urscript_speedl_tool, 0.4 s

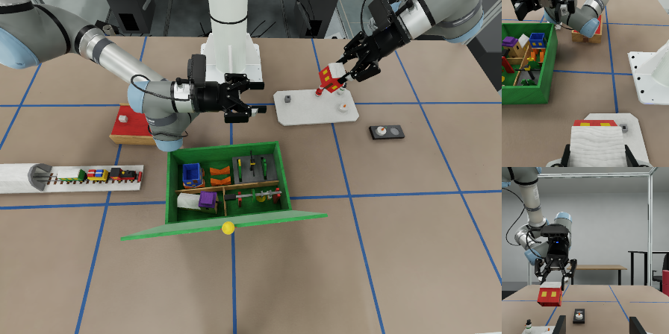R 54 437 397, 100 0 5, 5 0 -100, 74. L 285 466 527, -60 80 -4, -9 -2 100, 57. Camera 707, 4 91 42, 100 -5 0

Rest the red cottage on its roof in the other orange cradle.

speedl(in_tool([0.000, 0.000, 0.000, 0.00, 0.00, 0.00]), a=5) # right
rq_move(41) # right
speedl(in_tool([0.051, -0.023, 0.006, -0.02, 0.25, 0.02]), a=5) # left
rq_move(205) # left
